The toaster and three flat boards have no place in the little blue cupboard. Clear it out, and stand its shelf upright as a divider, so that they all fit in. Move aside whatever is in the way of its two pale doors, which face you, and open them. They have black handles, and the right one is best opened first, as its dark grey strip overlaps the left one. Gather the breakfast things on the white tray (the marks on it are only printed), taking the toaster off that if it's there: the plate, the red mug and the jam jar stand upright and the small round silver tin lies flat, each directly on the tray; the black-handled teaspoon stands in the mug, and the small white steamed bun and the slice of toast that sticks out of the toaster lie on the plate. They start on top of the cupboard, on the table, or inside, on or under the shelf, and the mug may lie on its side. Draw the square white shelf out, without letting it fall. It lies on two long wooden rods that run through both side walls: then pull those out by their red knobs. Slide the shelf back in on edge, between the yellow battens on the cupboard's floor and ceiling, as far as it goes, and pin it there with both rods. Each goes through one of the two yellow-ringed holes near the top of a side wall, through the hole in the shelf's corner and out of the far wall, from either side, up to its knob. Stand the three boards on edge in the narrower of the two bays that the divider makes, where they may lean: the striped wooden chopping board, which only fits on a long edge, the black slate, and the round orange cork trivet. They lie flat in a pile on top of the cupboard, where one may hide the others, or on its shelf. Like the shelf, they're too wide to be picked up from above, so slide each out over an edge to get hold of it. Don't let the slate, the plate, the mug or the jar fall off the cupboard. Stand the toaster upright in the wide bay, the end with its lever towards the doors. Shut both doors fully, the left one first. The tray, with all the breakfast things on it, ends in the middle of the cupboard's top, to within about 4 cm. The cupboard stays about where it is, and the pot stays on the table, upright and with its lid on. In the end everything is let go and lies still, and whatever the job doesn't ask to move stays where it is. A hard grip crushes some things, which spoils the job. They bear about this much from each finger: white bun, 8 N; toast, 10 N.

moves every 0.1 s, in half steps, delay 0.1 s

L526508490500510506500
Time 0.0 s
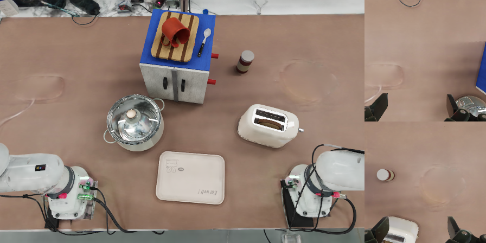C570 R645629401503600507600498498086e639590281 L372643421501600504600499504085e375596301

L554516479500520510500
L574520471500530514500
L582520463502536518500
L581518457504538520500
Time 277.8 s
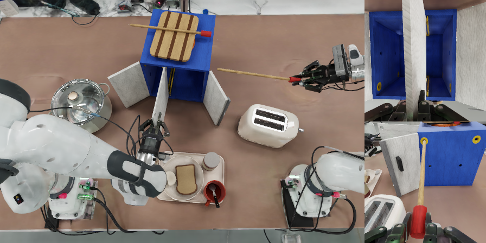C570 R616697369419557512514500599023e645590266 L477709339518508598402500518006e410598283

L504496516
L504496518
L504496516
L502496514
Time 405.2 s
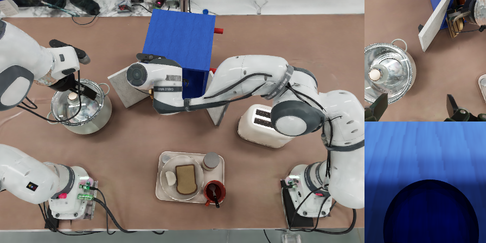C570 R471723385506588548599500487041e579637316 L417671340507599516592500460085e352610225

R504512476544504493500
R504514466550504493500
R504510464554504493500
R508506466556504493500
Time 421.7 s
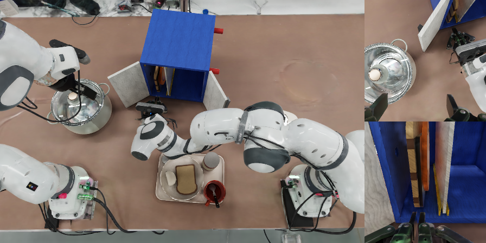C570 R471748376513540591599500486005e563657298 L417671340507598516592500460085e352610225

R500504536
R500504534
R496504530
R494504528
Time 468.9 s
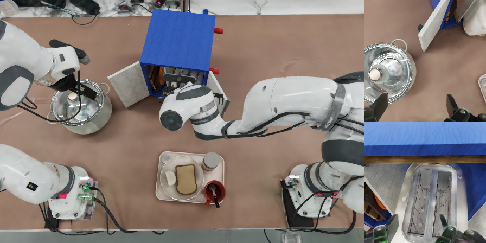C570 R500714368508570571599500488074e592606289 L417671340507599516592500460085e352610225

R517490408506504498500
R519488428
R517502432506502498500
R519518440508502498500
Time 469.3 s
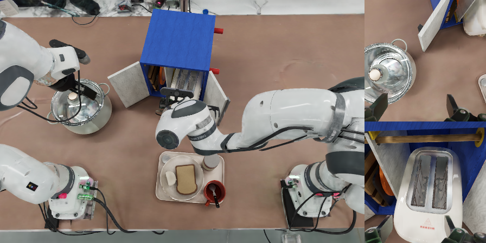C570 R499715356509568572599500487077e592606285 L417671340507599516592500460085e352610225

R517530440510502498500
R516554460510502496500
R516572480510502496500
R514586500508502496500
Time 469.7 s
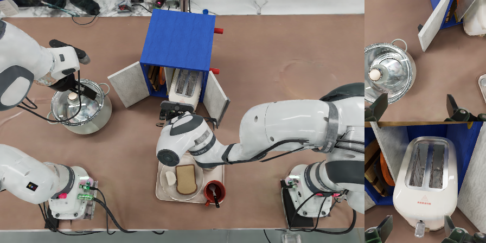C570 R499723347509565575599501487077e589608283 L417671340507599516592500460085e352610225

R514564508506502496500
R508564510
R500564512504502500500
R496572514
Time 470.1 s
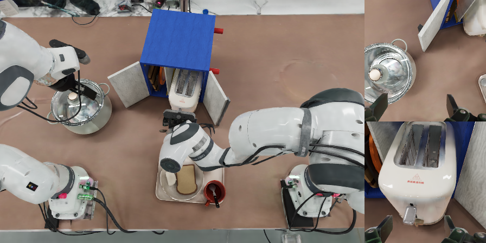C570 R502735348511563577599499486077e583614283 L417671340507599516592500460085e352610225

R496556514
R496556522504500500500
R496550530506500500500
R496544532
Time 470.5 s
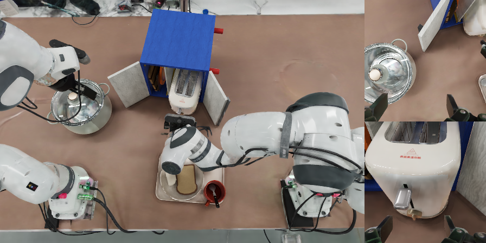C570 R502745349511561578599499486077e578619284 L417671340507599516592500460085e352610225

R496530526
R496516532504500500500
R498504534
R500496536
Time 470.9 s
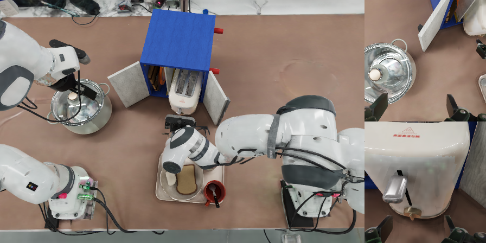C570 R502750352512559580599499486077e575623284 L417671340507599516592500460085e352610225

R500494528
R500494526
R500496526502500502500
R502496528
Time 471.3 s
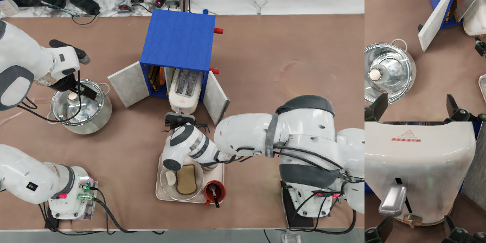C570 R502750355511558581599499487077e574624285 L417671340507599516592500460085e352610225

R504498530e502502522
R504500530
R502498526
R502498524
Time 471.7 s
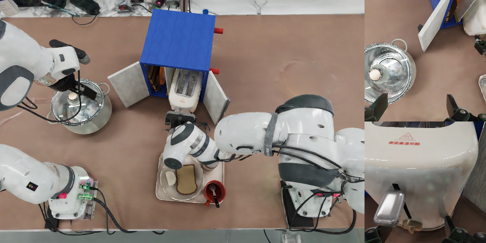C570 R502750357511557581599500487077e574624285 L417671340507599516592500460085e352610225

R502498524
R502498524
R502498524
R502498524
R502498524
R502498524
R502498524
R502494526500502500500
R502490530
R502488532
R502484534
R504482538
R504478540502502500500
R504474542
R503472546
R503468548504502500500
R503464552
R505462554
R505460556
R507460556506502498500
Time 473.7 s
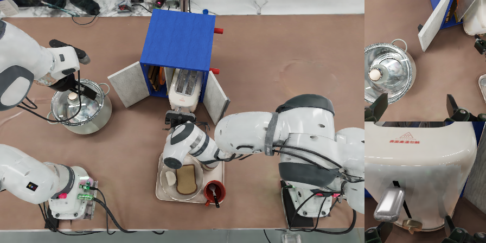C570 R502749358511557582599501486077e574624286 L417671340507598516592500460085e352610225

R509462556506502498500
R509468550
R509476544
R510482538
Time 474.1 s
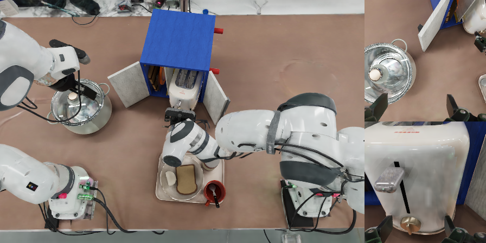C570 R502746361511555583599501486077e575623286 L417671340507598516592500460085e352610225

R510484530
R508484528
R508484528
R508484526
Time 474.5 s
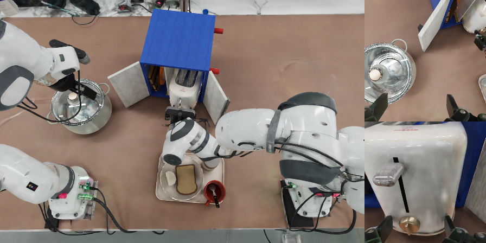C570 R502746362511555583599501486077e575623286 L417671340507598516592500460085e352610225

R506486522
R506486520
R504486520
R506486528
R508486536
R508488542
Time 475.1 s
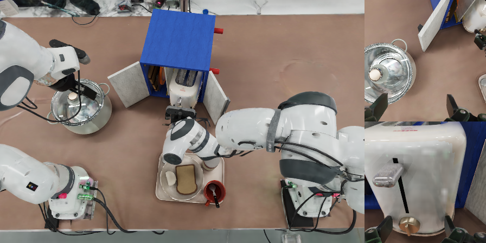C570 R502746362511554583599501486077e575623287 L417671340507598516592500460085e352610225

R509488548502500496500
R509490550
R509490548
R511490548
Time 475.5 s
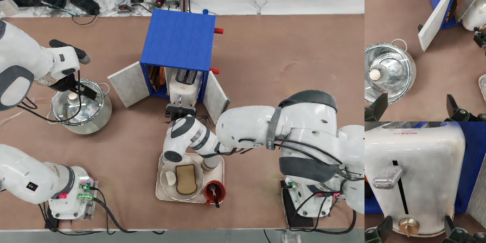C570 R503745366511554584599502486077e575623288 L417671340507598516592500460085e352610225

R511492546
R511494550502500496500
R513498554
R513498554
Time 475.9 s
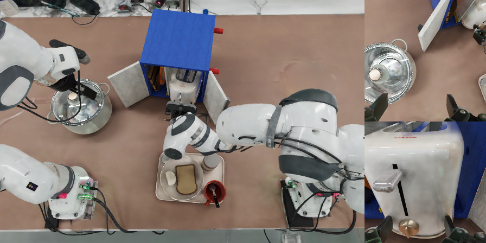C570 R503744368511553584599502486077e575623289 L417671340507598516592500460085e352610225

R513498550502502496500
R513500550
R513500550
R513500552
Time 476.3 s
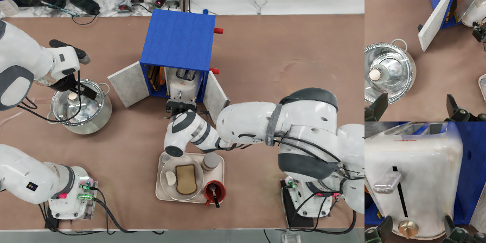C570 R503744371511552585599502486077e575623290 L417671340507598516592500460085e352610225

R515502554502502494500
R515502554502502494500
R515502554502502494500
R515506556502502494500
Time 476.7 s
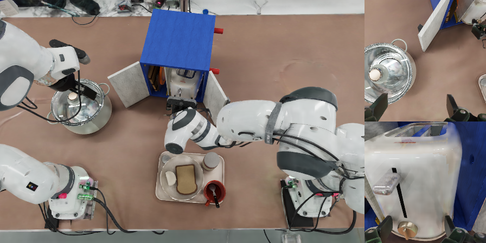C570 R503743374511551585599502486077e575624290 L417671340507598516592500460085e352610225

R517508558
R517508558
R517506556502502494500e498512524
R517506554
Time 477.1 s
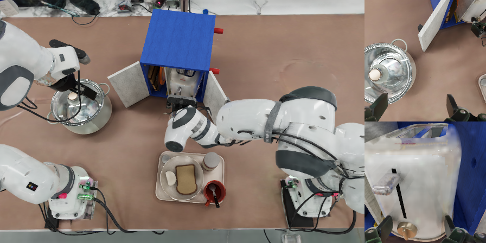C570 R504743377511550586599502486077e575624291 L417671340507598516592500460085e352610225

R515504550
R515506548
R515506546
R515506548502502496500
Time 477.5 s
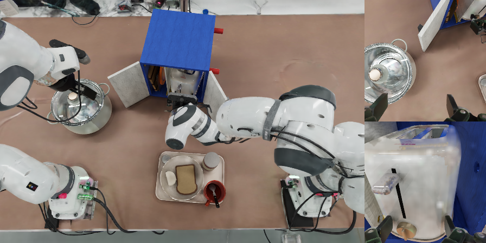C570 R504743380511550586599502486077e575625292 L417671340507598516592500460085e352610225

R515504546
R515506546
R514506542
R514504536
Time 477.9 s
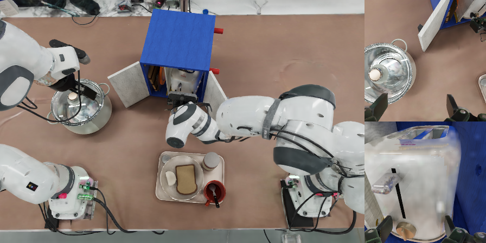C570 R504743381511549586599501487077e575625293 L417671340507598516592500460085e352610225

R512504534
R512504530
R500500500500500500500
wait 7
R502502506
R504504516
R506506524
R508508530
R510508538
R509510544500500498500
R511510548
R513512554
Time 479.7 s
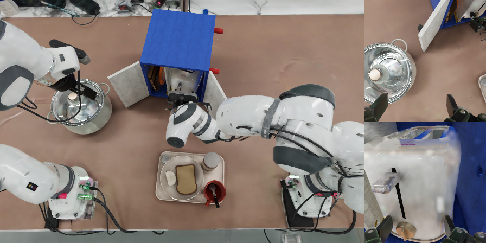C570 R505743382511549587599501487077e575625293 L417671340507598516592500460085e352610225

R511512550
R511514550
R513512550500504498500
R513512548
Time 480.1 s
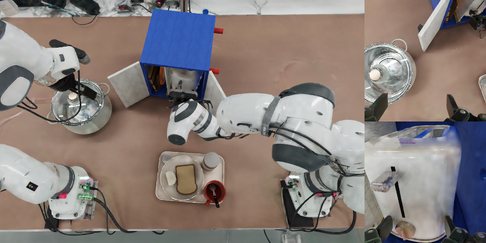C570 R505743385510549587599501488077e575626294 L417671340507599516592500460085e352610225

R511512546
R511512544
R512512540
R512512540
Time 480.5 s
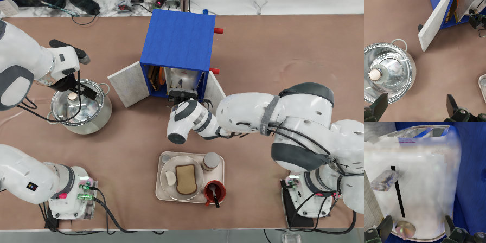C570 R505743386511548587599501487077e575626295 L417671340507598516592500460085e352610225

R500500500500500500500
hold
R502500498
R502500498
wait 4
R504500506
R506502514
R508504522
R510506530
R510508532
R510508538500502498500
R511508544
R511508544
R513510550
R515510554
R515510554
R515510552
R515510550
R513512546
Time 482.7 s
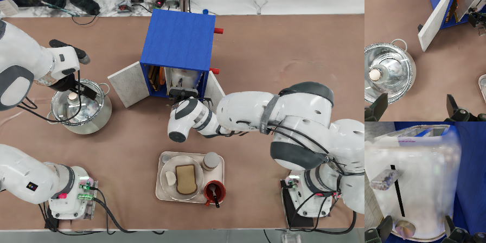C570 R505743388510548587599501488077e575627296 L417671340507599516592500460085e352610225

R513512544
R500500500500500500500
R500500500
hold
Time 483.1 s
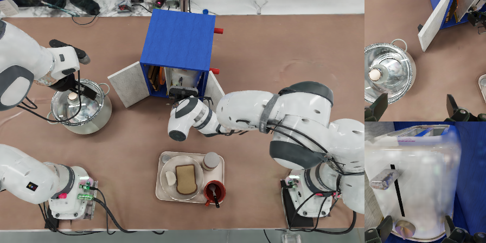C570 R506743389510548587599501488077e575627296 L417671340507599516592500460085e352610225

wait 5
R498498488 L510508528504502498460
R496496474 L519516556508504496460
R494492462 L529524582512504494460
R496492464 L523530572508502496460
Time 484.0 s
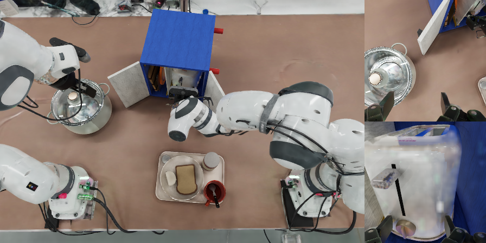C570 R505743388510548587599501488077e574627295 L419670344510597520591500459055e353608227

R500490458 L523538578508502496460
R507488454 L523540586510504498460
R509488450 L525540598512504496470
R515488456 L517534578508502498485
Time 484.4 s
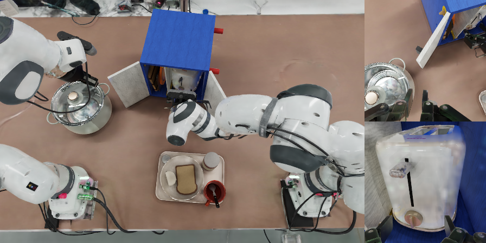C570 R502743384508547588600501490077e574627294 L424674354514596526590499457004e356604233

R517486452498506500500 L517536582508502500500
R521484450496506500500 L521534588510504500500
R521480444496506500500 L525532600514504498500
R523480450496508500500 L519528582510504500500
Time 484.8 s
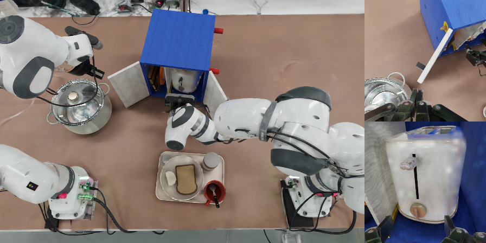C570 R500743379507546588600501491077e574626292 L427677365517594531590498456001e359599240

R525476448494508500500 L519536584510504500500
R527474446494506500500 L523540588510504500500
R527470442492506500500 L527546596512504498500
R529450440490502500500 L521570572510504500500
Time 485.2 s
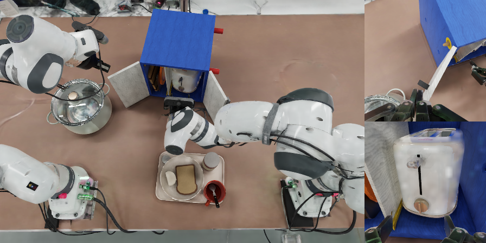C570 R499741375506546588600501492077e575624290 L431681375520591536589498454001e363595249

R531430438488496500500 L515590546506502502500
R533422440488494498500 L510598522
R535410442484490496500 L508576496
R535404446482484496500 L508550478
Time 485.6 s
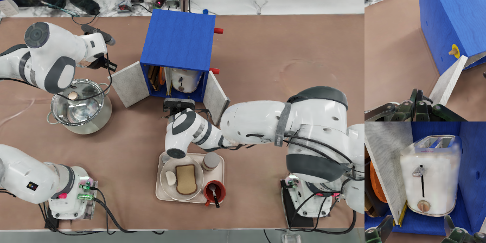C570 R499732369503548588600503496077e581617288 L432692380520591537589499454001e368592258

R533414452484486496500 L508524472
R535412452484484496500 L523510452
R535410454484482496500 L535504432
R533422456484482496500 L537504424
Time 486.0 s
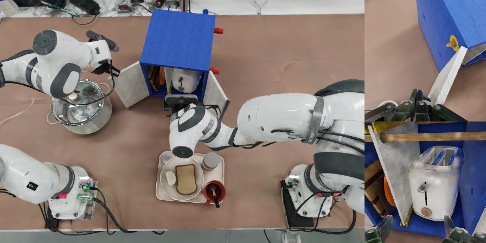C570 R499719365496553585600502504077e591607286 L435695376520591536588499453001e368592258

R534416458484482496500 L547506417
R538412462484482496500 L553506417
R538422466484484494500 L549506425
R546418469482484494460 L559508435
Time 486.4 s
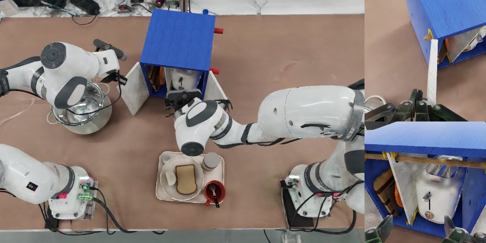C570 R500706362488556582599502513077e602600285 L444695367520591537588500453001e368593253

R552418469480484492460 L569506445
R552426471480486492460 L567506455
R558422475480488490460 L578504469
R562422477480488488460 L588504483
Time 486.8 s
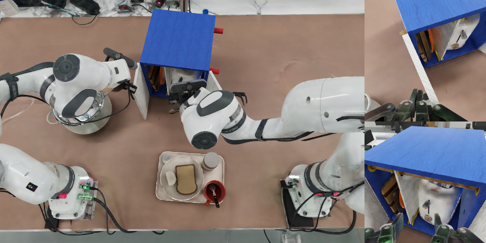C570 R504694361484561578598499521037e613595284 L453695360520590538588500453001e370593252

R560432479482488490464 L586506495
R566432481480486490476 L592510515
R574434485478486488491 L594514531
R572442485478486490500 L584516539
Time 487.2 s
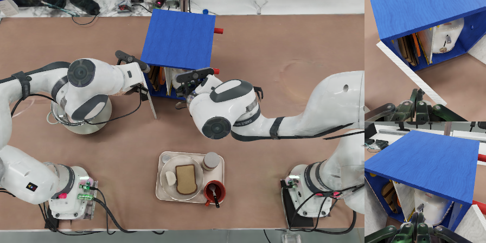C570 R510683361484566573596494526001e625591283 L464693358521590539588500453001e374592255

R582448483474484490500 L583518551
R592458481472480490500 L579518559
R588470479472480492500 L569518557
R596484475470480494500e612500475 L559516553
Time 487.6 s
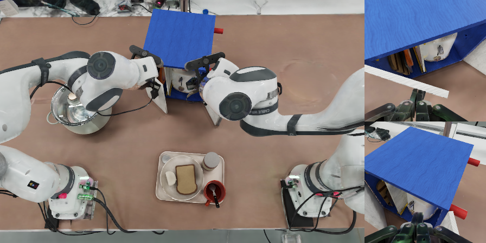C570 R520675362484574565594491534001e637590281 L474693365520590539588500453001e381591265

R600498469466478496500e614504475 L549516549
R592506469468478498500 L540514538
R594512469468478498500 L532514534
R596518467468478500500 L530512532
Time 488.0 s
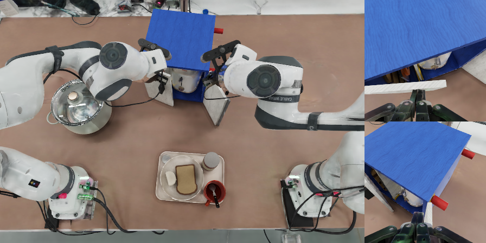C570 R533675362482582554590491543001e649590280 L480694371521590538588500453001e385591273

R586518465470478502500 L526512530
R574534461472480502500 L522512530
R561546455472482504500 L520512530
R537542454478486504500 L516512524
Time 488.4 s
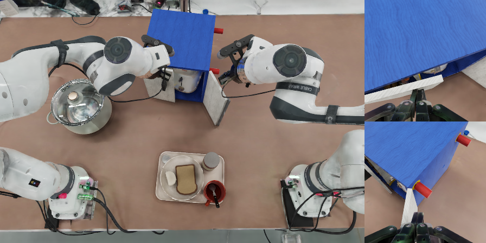C570 R546679363481588543586494550001e658591280 L481694374521590538588500453001e387591277

R516546458482488506500 L514512522
R500544460488492506500 L512512520
R494544464490494508500 L512512518
R494532470490494506500 L510512518
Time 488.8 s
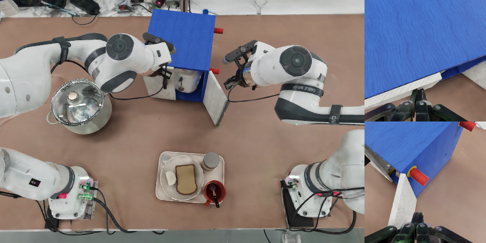C570 R548686360480590539585496553001e661592280 L482694376520590538588500453000e387591278

R494530478492496506500 L510512520
R494526482494498504500 L512512522
R492526484494498504500 L512512522
R494526486494498504500 L512512522
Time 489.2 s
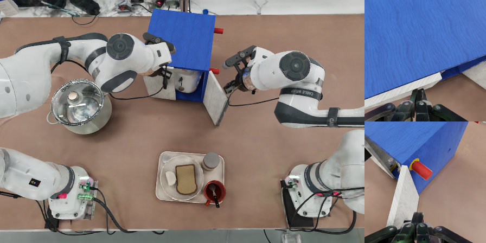C570 R548690358479590538584497554001e660592281 L482694376520591537588500453000e387591279

R494526488496498504500 L512512524
R496524490496500504500e486496496 L512512524
R496524490 L512512526
R498518492 L512512526
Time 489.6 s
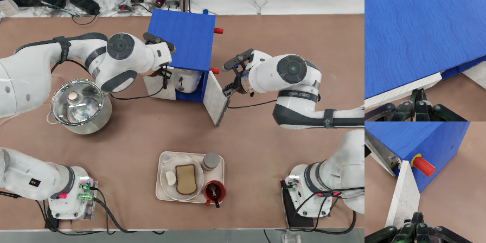C570 R548693358478590537584498555001e658591281 L482694376520591537588500453000e387591279

R498512490 L512512526
R498506490 L512512526
R498502488 L512512526
R498500488 L512512526
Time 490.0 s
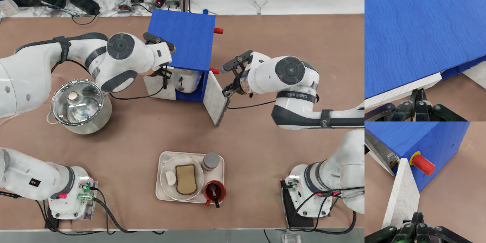C570 R548694358478590537584498555001e657591281 L482694376520591537588500453000e387591279

R498500488 L512512526
R498500490 L512512526
R500500490 L512512526
R500500492 L512512526
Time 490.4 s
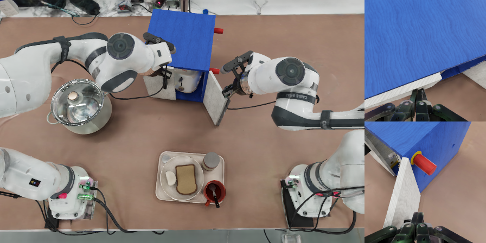C570 R547695357478590537584499555001e657591281 L482694376520591537588500453000e387591279

R500498494 L512512526
R500498496 L512512526
L512512526
L512512526
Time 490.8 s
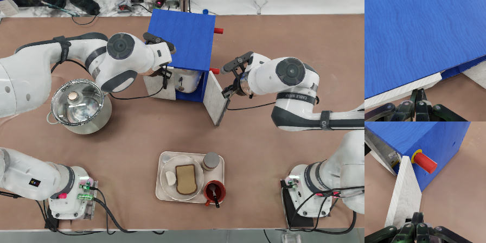C570 R547695357477591536584500554001e657591280 L482694376520591537588500453000e387591279

L512512526
L512512526
L512512526
L512512526
L512512526
L512512526
L512512526
L512512526
L512512526
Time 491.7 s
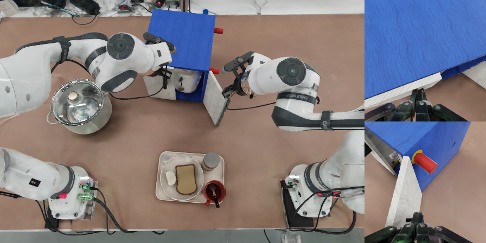C570 R547694357477591536584500554001e657591280 L482694376520591537588500453000e387591278

L512512526
L512512526
R494500494 L502512496
R488500488 L494512468
R482500482 L485512440
R482500482 L483512434
R476502480 L493516418510504492500
R472504480 L503520408518508484500
